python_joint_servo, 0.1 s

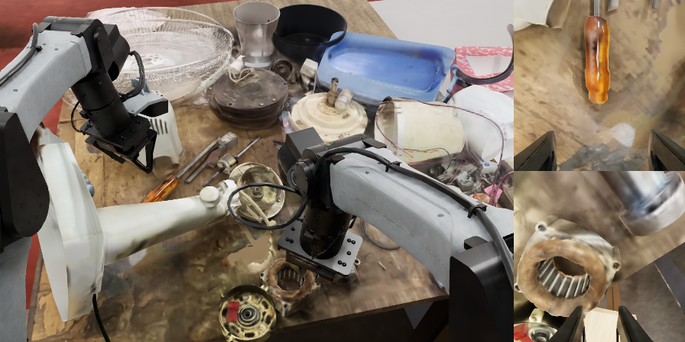R joints 19 81 55 -62 -2 48, 221 -150 96, 2 4 -100, -49 -87 -4, 23. L joints -8 128 121 -82 9 25, 432 140 130, 1 -16 -99, -55 -82 13, 60. Camera -99 -53 681, 67 -3 -74, -4 -100 0
right.servo_j([0.332, 1.413, 0.965, -1.085, -0.026, 0.841])
right.gripper.move(0.023)
left.servo_j([-0.147, 2.233, 2.120, -1.423, 0.156, 0.438])
left.gripper.move(0.060)

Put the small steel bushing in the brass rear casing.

right.servo_j([0.173, 1.422, 1.030, -1.164, -0.084, 0.708])
right.gripper.move(0.022)
